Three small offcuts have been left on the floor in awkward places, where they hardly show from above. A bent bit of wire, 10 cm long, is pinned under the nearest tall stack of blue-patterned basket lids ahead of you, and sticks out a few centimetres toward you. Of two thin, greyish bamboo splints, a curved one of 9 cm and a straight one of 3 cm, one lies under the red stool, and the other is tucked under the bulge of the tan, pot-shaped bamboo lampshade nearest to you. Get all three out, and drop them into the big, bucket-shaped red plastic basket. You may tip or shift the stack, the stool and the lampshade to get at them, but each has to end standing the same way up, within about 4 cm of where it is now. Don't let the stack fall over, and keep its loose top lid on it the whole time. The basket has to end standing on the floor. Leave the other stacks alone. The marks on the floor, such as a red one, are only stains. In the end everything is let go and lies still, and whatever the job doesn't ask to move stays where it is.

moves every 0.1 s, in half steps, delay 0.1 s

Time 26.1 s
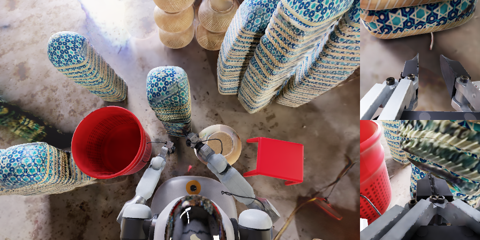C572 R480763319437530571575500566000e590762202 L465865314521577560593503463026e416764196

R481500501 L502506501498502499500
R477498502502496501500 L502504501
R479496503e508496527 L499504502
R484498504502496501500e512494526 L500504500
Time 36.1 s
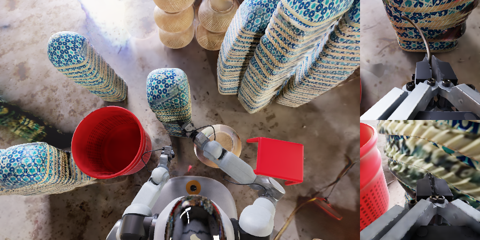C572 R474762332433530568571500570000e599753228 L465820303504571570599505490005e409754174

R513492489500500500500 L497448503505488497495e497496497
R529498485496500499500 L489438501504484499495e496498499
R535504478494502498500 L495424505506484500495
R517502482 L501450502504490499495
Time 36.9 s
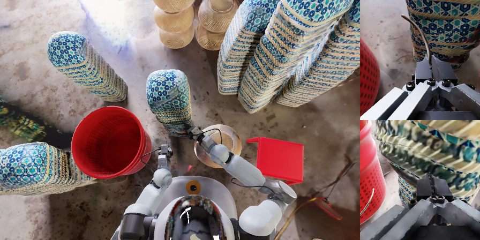C572 R485765328437535569573499568000e608747224 L460799305490567573599503511005e413755171

R517502482496502499500 L490458506504492499495
R527506476494502498500 L473446508504486501495
R536508474494502498500e539466485 L470434513506484500495e492508523
R533508476494502498500e538462489 L463436515506484500495e477504533
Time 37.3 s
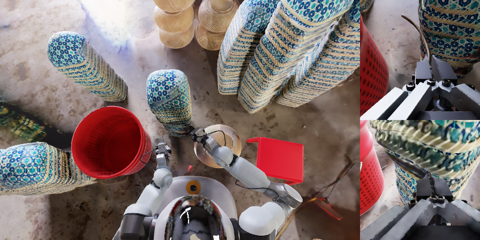C572 R492767325439539569575500566000e613744221 L456789306483565574598503520005e415756173

R531510475495500497500 L461438517508486500495
R529508475495500497500 L459440516508484500495
R515504483 L475464510504490501495e480502528
R513506483494500500500 L472466511504492501495e463498538
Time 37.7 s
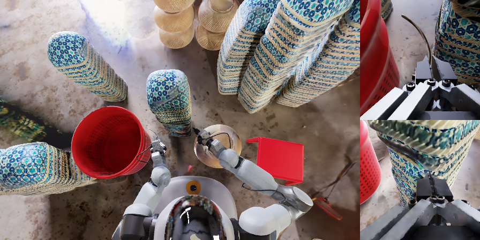C572 R499770322442544569576500565000e619738218 L448778309475562574595502531005e414758177

R520514478492502500500 L455458515504488501495
R527516476492502500500e527466492 L447448519506486502495
R513508483494500500500e520470501 L465464514504490501495e475498531
R517512484492500498514 L464470511504490501495e465492532
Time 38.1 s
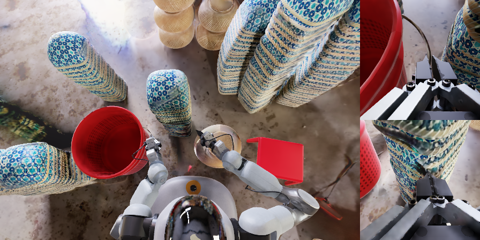C572 R505773319444548567577502563000e623733216 L440771312468560573592502539005e411758183

R521518476487500501506 L449462514506490502495
R524522477490500499500 L447462513504488501495
R525528475487500501500 L442468510504486501495
R528536470481502501505 L436474508504488501495e463484517
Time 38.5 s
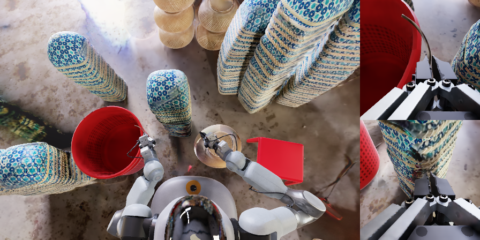C572 R511778315445554563578507562002e627728214 L428764315461558571588501547005e405757188

R522526481487502501506 L453484504502492501495e450476518
R518530480485502502510e512476501 L452494500500494500495
R524542473477502502508e514474504 L443506496498492499495
R531552475475502502511 L430516490498492501495
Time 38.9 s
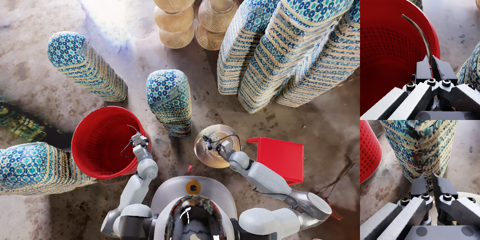C572 R516785312446561558579514559010e629725213 L419762315458558569586501551005e399753188

R527554474474502504508 L436528485496494499495e442446468
R528558472472502503511 L432532482496494499495e438438467
R526560472472502503508 L434530485496496499495
R527560474472504503511 L435534481494496498495
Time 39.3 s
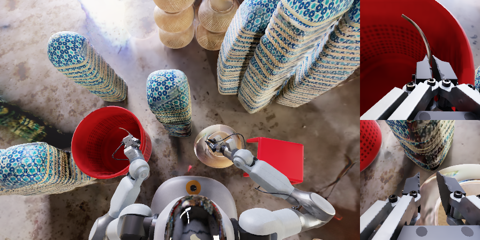C572 R523797306446570546580526554022e630722213 L406767313456560566584501555005e391744182

R527558474472504503507e504488517 L432532482496494499495
R523552477474502504511e505486522 L438530484496494499495e472454474
R521544483479502503508 L448526485e469454484
R516536486483502504505 L457518489498498501495
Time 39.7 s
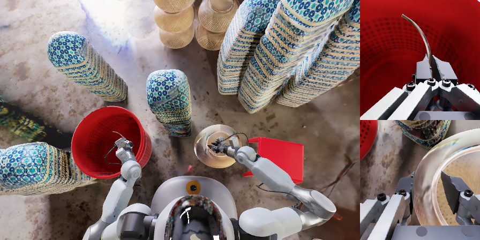C572 R530810302446578532581538545035e631721216 L393774309455562564582501558005e387736175

R503520488491500504500 L475514492
R502516492493500502506e504486517 L481508495498498499495
R499516489491500502506e505484522 L480510497
R506516491492500500505 L478510496e486480496
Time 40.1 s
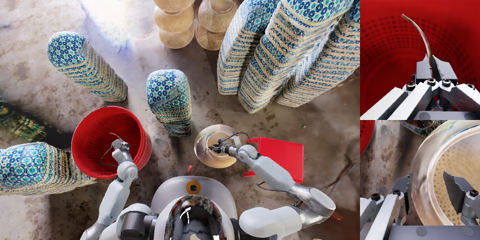C572 R532814300445579527581542542041e631720217 L388776308454564562581501559005e385733173

R503512490493500502500 L481510495498498499495e486480498
R498510491493500502500 L485508496
R498510491493500502500e502488517 L485506496
R496508493495500503500e503484521 L485506496
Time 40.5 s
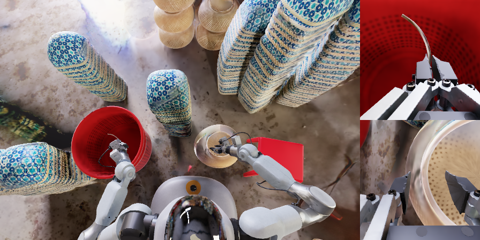C572 R533817299445580523581544539042e631719219 L385778307454564561581501559005e383730172

R502510492495500503500 L485506496
R498506493 L490504497
R495500497 L496502499498498499525
R491496496e500494508 L498500501498498499525
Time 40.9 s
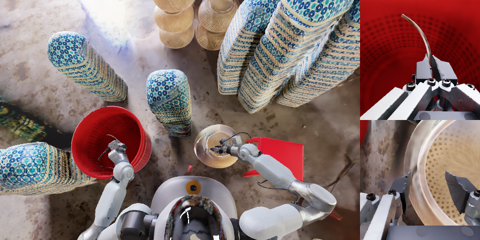C572 R534819298445580522581545538042e631717222 L383779306454565560580502560008e383729171

R491496496e500494508 L499500502500500500520
R493496496 L500502500500502500508
R490496497
R493498496
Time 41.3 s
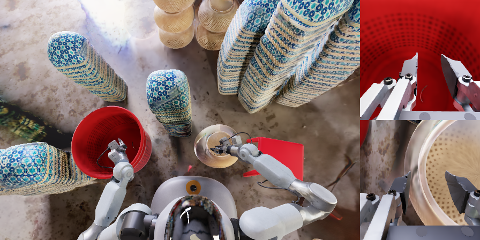C572 R534819298444580522581546538042e631716222 L383779307454565561580501559028e383730171

R495500497
R497500497
hold
hold
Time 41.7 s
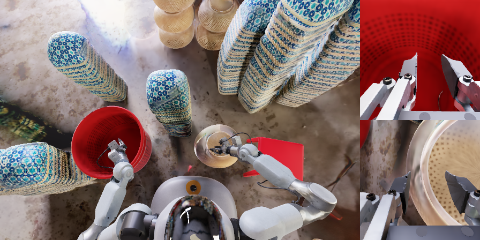C572 R533819297444580521580546538042e631717222 L383779307454565561580502559029e383730171

hold
hold
R485520500 L527486507501502502500
R469542498 L552474514501506502500
R472546497 L571466522504510501500
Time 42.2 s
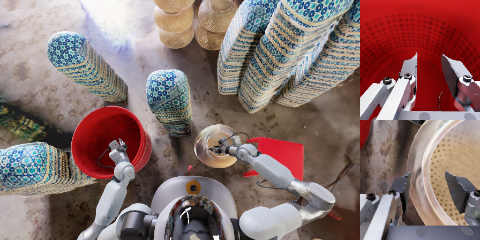C572 R530822298443579522580546538042e630719224 L388777308454564561581503558029e383731173

R482536497 L569466520504508499500
R488528505e489506526 L570466518504508499500
R489526503e491502529 L569466520504508501500
R497516503499500498460 L567466519504508501500
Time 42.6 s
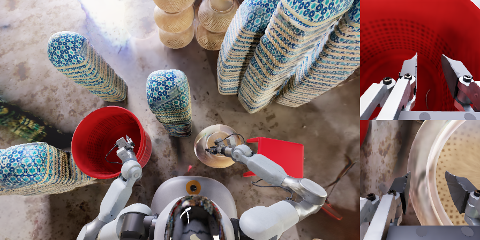C572 R526827298443579522580547538042e627722227 L399771311457563564584502555029e383734179

R501506502499500498460 L567466519504510501500e496518547
R502502501501500498468 L568470518504510501500e497516545
R502502501500500500488 L568474516502512501500
R502502501500500500490e503488513 L567482511500514500500
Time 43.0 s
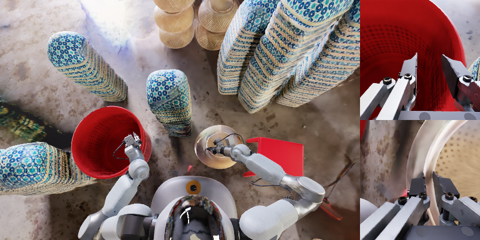C572 R526828298444580521580546538010e626722229 L412765314460561568587502549029e382738188

R502502501500500500490e502484515 L566488509500514500500
R504502501501500498490 L565496504500516500500
R504500501 L563500504500518500500
R504494501 L564510500498520499500e482486522
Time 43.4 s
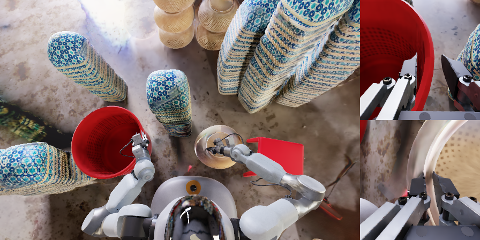C572 R525828298444580521580546538010e627721230 L427764315469561572593503538029e383740194

R504486501 L563514498496522499500e476478523
R504474509 L562522493494524498500
R501466519e508472517 L562528491494526498500
R509472537e504474526 L559536488494526500500
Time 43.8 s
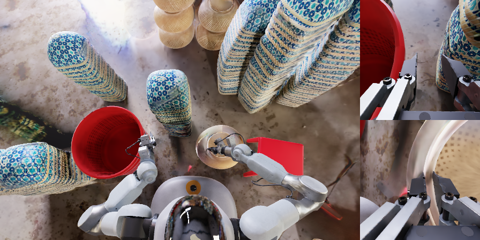C572 R528826299445581521581546537010e628719230 L438767314480564575597503523029e379737197

R517482548 L557542486493528502500e467460523
R525494554 L557544486492528500500e466456528
R526496560 L554542489492528500500
R529494565 L557544488492528500500
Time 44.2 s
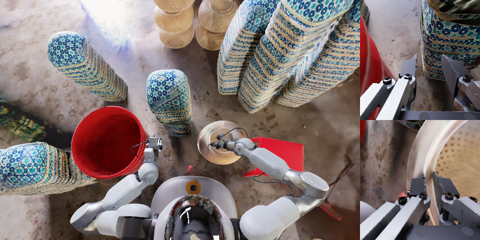C572 R532824309444581520580546538010e627716235 L452777310498568573600504499029e374730200

R528494567 L552544489493526502500
R527494563e488484540 L552544491493526502500e490486532
R524496558e489480541 L552546491494526500500e488484538
R522496551 L547548494493526502500
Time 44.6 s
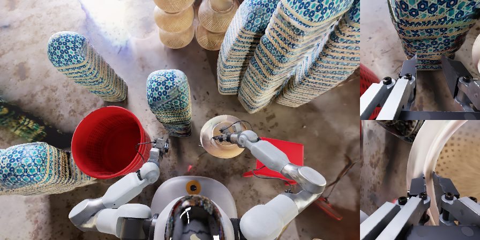C572 R538823320444580521580546538010e625716241 L463786307512572569598504479029e373729205

R520496544 L547552494493524502500
R515496537 L544550497495524503500
R514496535 L545552495493524502500e502502542
R511496530e492478531 L542554498493522502500e504502549
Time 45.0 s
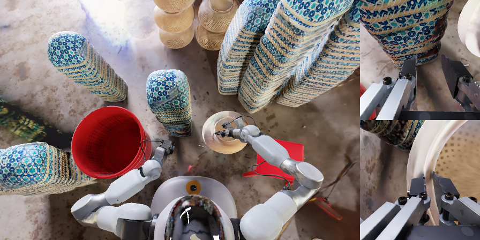C572 R541824326444580521581546537010e623715245 L471795305521575563593504463029e373730210

R509496527e491474533 L539556500495524505500
R510494525 L539558500495524505500
R508494525 L539558502495522505500
R504494516 L536560503497520505500e516510550
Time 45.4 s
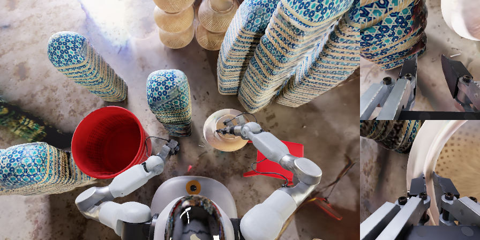C572 R544824331444580521581546537010e622712249 L480808304531578554584505445029e376732219

R500494508 L534562503497520505500e515506553
R497494505e497478518 L532564504497522505500
R497494505e496474522 L534564505495522505500
R498494506 L531566506494520507500
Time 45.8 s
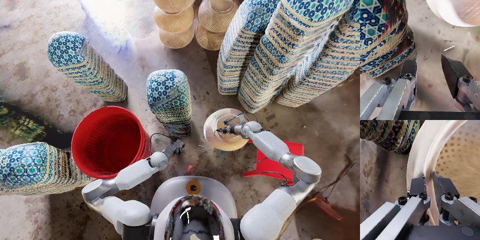C572 R544824331444581521581546537010e621711250 L487820304536581546573506432029e380735228

R498494506 L531564508496520507500
R499494504 L531564506497520505500e528506559
R499496504 L531566506497520505500e529502563
Re495480517 L530566506496522507500
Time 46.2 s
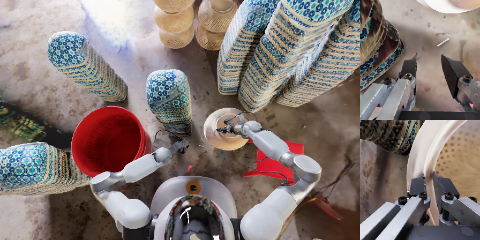C572 R544823332444580521581546538010e621709252 L493832304539583539563506423029e386738237

Re495478517 L532564504496522507500
L531564508497520505500
L531564508497520505500
L529566508496522507500
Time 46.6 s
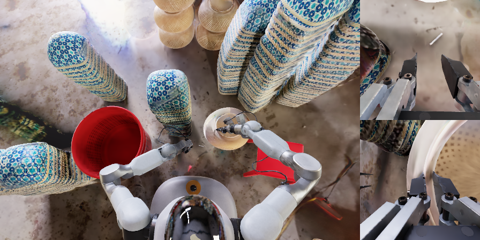C572 R543823332444580521580546538010e620707253 L500844304542586530550506413029e394741247

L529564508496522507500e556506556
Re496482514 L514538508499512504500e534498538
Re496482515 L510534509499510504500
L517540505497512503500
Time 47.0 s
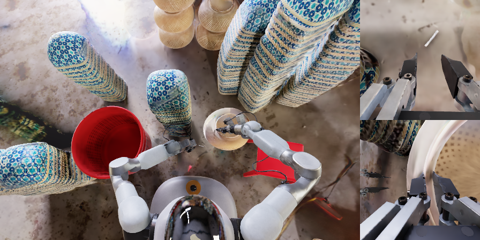C572 R543823332444580521580546538010e620706254 L505855305542588522538505408029e403742255

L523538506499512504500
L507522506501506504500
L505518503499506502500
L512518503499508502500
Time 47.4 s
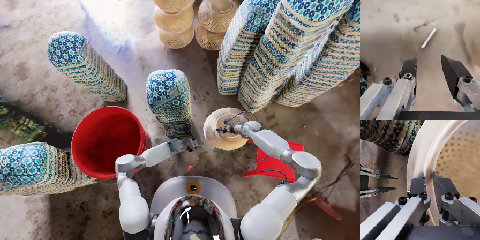C572 R544823332444580521580546538010e620705255 L507861305542589518532504405029e410744259

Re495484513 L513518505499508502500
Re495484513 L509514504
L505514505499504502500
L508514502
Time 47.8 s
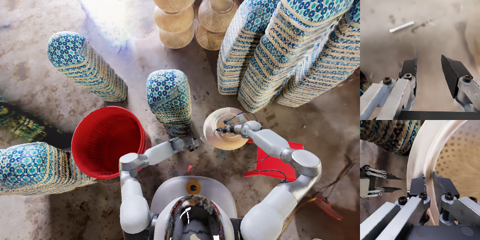C572 R543823332444580521580546538010e619703256 L509864306542590516528504404029e414745261

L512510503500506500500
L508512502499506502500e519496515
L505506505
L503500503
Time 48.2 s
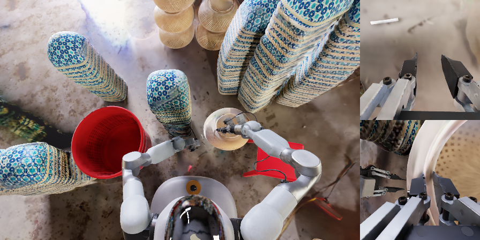C572 R544823332444580521581546538010e619703257 L511867306541590513524503403029e417745263

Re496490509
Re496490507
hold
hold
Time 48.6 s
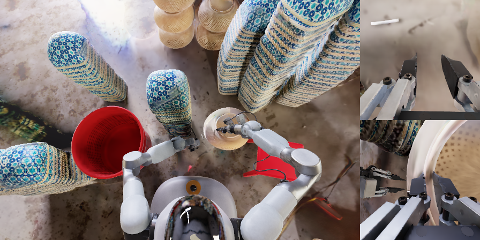C572 R543823332444580521580546538010e619702258 L510867306541590514524504403029e418745263

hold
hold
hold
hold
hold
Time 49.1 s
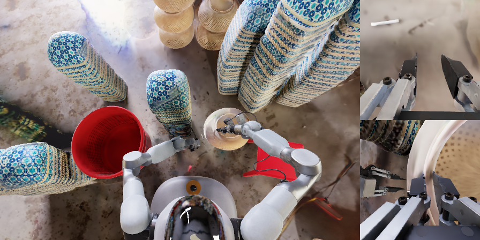C572 R544823332444580521581546538010e619702258 L511867306541590514524504403029e418745262

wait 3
R509500513 L505502512503486497500
R518500525 L510502523503470495500
R526502536 L511506520503464495500
R528502536 L513504520503464495500
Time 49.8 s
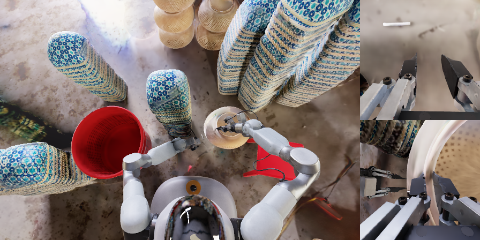C572 R545823335444580521580547538010e618702259 L512867310540589522538506408029e418747260

R524502533 L516504519502466494500
R523502531 L515504521503466495500
R520502526 L513506522503464495500
R519502522 L512506518503464495500
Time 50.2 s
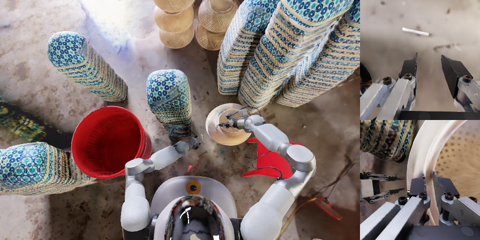C572 R549823342444580521580546538010e615703262 L516868316535586537564507423029e422754252

R518502519 L511506521503466495500
R514502516e485494517 L511506521502466494500
R510502509e488490513 L509506523503464495500
R508502502 L510506523503464495500
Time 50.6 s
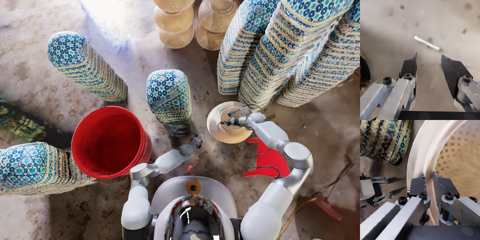C572 R551823345444580521580546538010e613703264 L519868321529584547579506440029e427759247

R504502501 L510510517502468494500
L506508516503472497500
L501508513502478499500
L501506502501488498500
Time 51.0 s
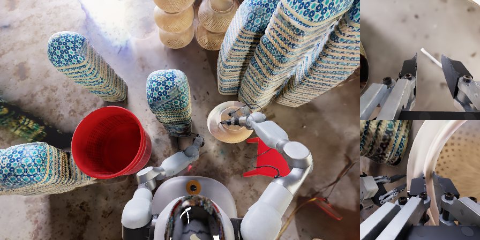C572 R552823345444580521580546538010e612702265 L523869326521581555591505459029e436763243

L498506506501488498500
Re494490509 L500508508501484498500e524500504
Re494488509 L506506508501482498500e530500506
L505504512502484499500
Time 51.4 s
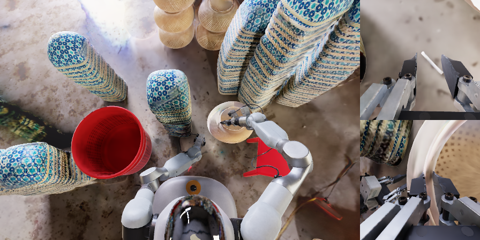C572 R552823345444580521580546538010e612701265 L524869328515580558595503470029e441763242

L502504507500490500500
L496506499
L494504498
L496502499
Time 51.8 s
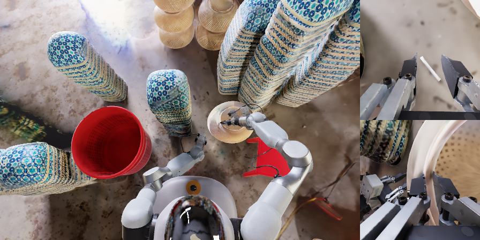C572 R552823345444580521580546538010e612701266 L525869329513580559597503474029e444764242

L496502499
L497502497
hold
hold
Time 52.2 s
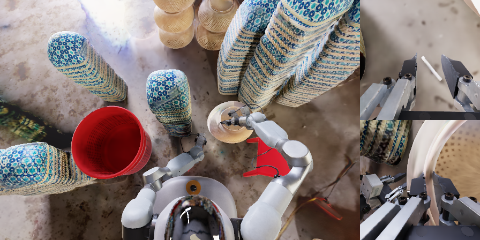C572 R552823345444580521580546538010e611701266 L524869329513580559597503475029e444764242

hold
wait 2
L499506502
L498512501
L499512502
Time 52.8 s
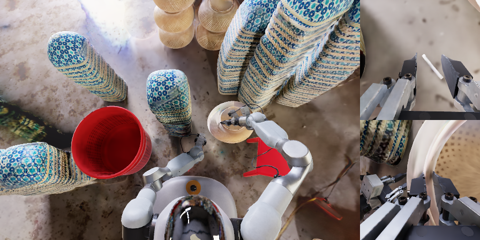C572 R552823345444580521580546538010e611701266 L524871329512580558597503475029e444764242

L501510504
L501512504
L499510504
L499510504e504494516
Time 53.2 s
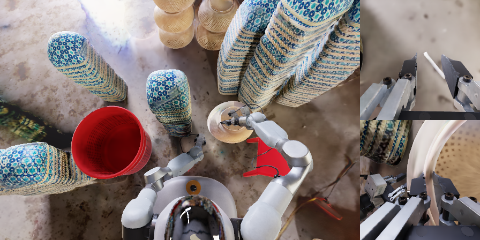C572 R552823345444580521580546538010e611701266 L523873329512580558597503475029e446763243

L503508505e506492518
L502506507
L503506503
L503506503
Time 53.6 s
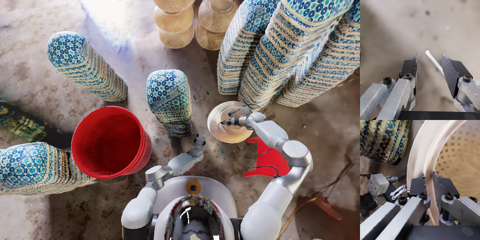C572 R552823345444580521580546538010e611701266 L523875329512580558597503475029e447763245

L505506503
L503508503
L500500500
L500500500
